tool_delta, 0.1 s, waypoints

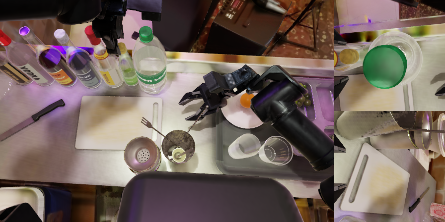R 63 714 221, -77 57 -29, -35 0 94, 48. L -136 563 366, 0 100 0, -8 0 -100, 47. Camera 810, 0 96 29, 100 0 0

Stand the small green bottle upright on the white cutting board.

R500500500500500500501 L502495509500500500501
